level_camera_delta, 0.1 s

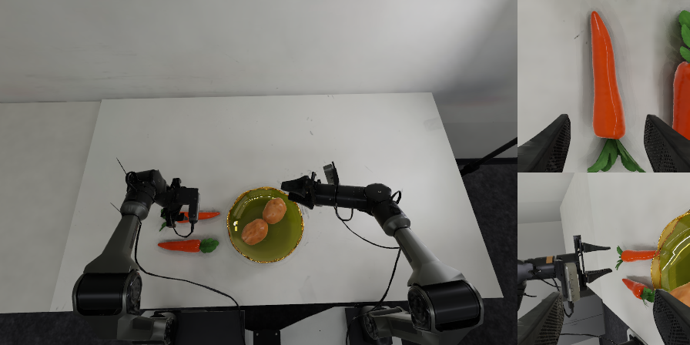R 86 718 261, -91 36 22, 35 93 -8, 65. L -229 837 244, 17 98 -1, 0 -1 -100, 52. Camera 941, 0 91 40, 100 0 0

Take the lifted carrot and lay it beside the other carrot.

R500500500500500500501 L500498501500500500500
